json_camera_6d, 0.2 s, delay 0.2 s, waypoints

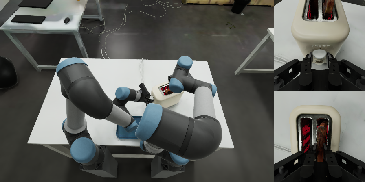R 242 -17 1049, -4 47 88, 43 81 -41, 14. L 96 54 1082, 65 15 75, 40 77 -50, 31. Camera 1065, 0 -54 -84
{"right": {"position": [0.242, -0.017, 1.049], "rotation": [0.902, -0.363, 0.234, 0.429, 0.806, -0.406], "gripper": 0.014}, "left": {"position": [0.096, 0.054, 1.082], "rotation": [0.650, -0.620, -0.439, 0.398, 0.770, -0.498], "gripper": 0.031}}

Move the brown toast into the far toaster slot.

{"right": {"position": [0.242, -0.029, 1.031], "rotation": [0.902, -0.363, 0.233, 0.429, 0.805, -0.408], "gripper": 0.014}, "left": {"position": [0.096, 0.054, 1.082], "rotation": [0.652, -0.617, -0.441, 0.398, 0.773, -0.494], "gripper": 0.017}}
